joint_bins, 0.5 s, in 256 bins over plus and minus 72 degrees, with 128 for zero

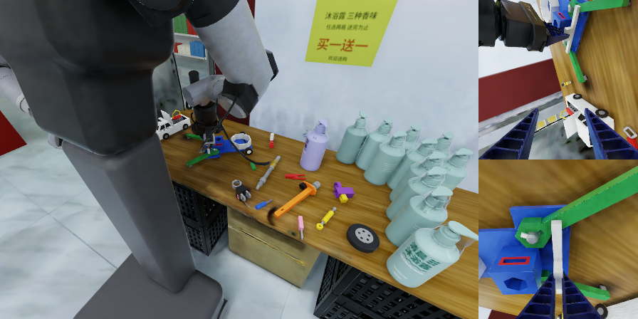R joints -42 -16 64 -75 -26 59 121, 346 19 52, 20 16 -97, -61 80 0, 10. L joints 5 49 -81 -111 -83 64 77, 203 145 164, 86 -26 -44, -37 27 -89, 59. Camera -279 -440 585, 69 33 -64, 44 -90 1

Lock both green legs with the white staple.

128 128 128 127 128 128 128 61 128 128 128 128 128 128 128 147
